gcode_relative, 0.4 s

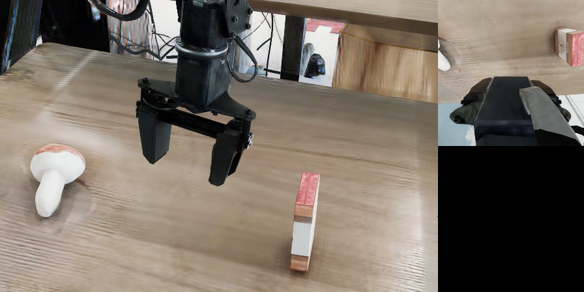R 300 -41 110, -13 7 -99, -10 -99 -6, 50. Camera -124 -221 435, 78 28 -56, 34 -94 0

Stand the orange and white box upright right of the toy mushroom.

G91 G1 X26.6 Y-64.4 Z-10.9 A-2.7 B-5.3 C11.4 S50.0
